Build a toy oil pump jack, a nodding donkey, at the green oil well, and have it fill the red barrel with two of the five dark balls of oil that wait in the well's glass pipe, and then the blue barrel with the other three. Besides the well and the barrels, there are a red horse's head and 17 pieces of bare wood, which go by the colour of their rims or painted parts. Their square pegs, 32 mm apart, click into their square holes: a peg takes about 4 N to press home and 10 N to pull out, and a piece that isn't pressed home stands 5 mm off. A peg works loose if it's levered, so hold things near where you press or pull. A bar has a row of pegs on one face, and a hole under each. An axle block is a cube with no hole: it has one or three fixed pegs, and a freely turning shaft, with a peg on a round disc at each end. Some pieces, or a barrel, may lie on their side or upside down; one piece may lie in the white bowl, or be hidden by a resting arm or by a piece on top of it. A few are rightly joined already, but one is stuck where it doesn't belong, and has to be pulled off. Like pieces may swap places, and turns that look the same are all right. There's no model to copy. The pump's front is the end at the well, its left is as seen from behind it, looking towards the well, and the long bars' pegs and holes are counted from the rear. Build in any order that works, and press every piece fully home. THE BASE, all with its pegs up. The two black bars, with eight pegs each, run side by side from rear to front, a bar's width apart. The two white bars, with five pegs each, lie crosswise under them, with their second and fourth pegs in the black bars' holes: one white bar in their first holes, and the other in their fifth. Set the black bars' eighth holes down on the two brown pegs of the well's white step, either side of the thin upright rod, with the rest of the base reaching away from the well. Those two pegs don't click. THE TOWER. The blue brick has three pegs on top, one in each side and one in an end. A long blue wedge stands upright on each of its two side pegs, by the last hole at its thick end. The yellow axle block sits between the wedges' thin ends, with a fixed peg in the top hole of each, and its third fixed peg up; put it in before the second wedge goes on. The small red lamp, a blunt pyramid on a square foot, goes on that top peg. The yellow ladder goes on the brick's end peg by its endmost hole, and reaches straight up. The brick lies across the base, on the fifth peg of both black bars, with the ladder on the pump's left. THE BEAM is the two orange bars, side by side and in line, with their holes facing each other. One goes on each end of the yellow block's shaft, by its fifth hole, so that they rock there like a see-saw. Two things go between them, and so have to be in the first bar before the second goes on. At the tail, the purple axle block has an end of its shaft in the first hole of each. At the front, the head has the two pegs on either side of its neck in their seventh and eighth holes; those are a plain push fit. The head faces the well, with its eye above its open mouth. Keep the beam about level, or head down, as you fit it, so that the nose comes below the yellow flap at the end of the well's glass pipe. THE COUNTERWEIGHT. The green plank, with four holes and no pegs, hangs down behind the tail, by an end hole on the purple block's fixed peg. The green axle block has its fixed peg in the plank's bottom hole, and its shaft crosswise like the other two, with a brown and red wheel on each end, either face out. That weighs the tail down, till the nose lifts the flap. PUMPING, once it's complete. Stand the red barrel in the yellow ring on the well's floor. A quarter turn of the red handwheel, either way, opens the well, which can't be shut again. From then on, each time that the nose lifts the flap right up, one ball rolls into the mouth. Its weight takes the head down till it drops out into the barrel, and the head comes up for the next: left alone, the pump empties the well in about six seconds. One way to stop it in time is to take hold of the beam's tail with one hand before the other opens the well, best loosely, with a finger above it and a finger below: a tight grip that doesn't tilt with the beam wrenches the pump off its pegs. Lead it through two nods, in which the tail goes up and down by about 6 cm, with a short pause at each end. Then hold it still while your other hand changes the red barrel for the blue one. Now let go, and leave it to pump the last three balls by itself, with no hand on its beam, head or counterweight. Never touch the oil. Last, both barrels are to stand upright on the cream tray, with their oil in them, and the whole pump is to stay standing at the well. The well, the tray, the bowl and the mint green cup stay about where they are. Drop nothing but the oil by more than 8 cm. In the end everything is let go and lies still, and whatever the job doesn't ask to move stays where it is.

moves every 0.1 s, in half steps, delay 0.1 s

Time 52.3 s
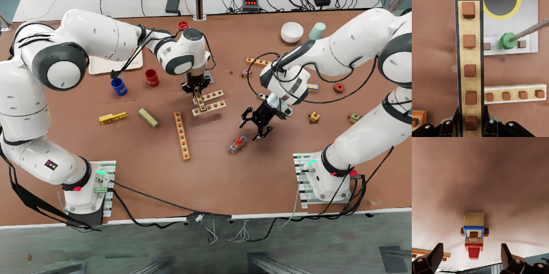C567 R543741354446570453565499424080e612590342 L487737406500600501594500534032e402608349

L539524486
L533524490500496500490
L531524492
L529524490
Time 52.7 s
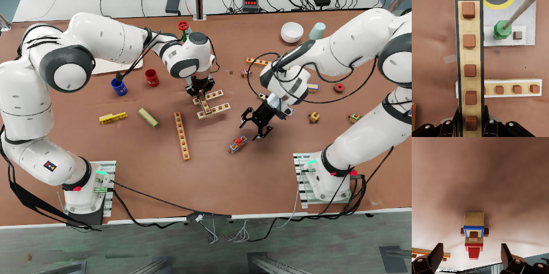C567 R543741354446570453565499424080e612590342 L491739404500600501593500537032e405610350

L531524490500498500490
L529524490
L526524494
L522526495
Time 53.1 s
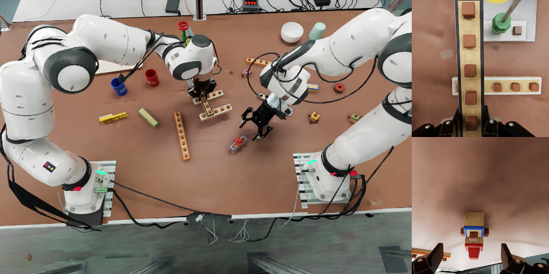C567 R543741354446570453565499424080e612590342 L493741403500600501592500538032e406612350

L518522497
L516520499
L516516499
L516512499
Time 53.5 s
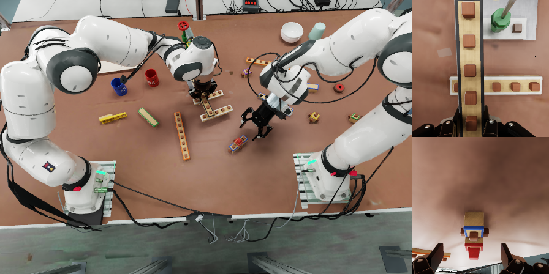C567 R543741354446570453565499424080e612590342 L494742402500600500592500538032e407613350

L516512497
L516512497
L514512497
L510510499
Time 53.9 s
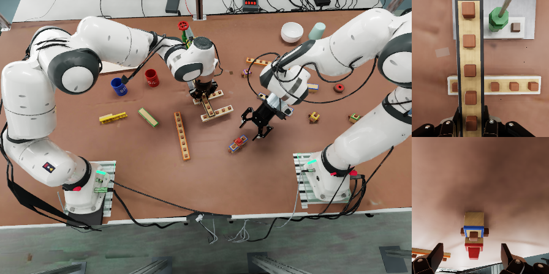C567 R543741354446570453565499424080e612590342 L495743402500600501593500538032e408613350

L504506500
hold
L498496502
L498494500
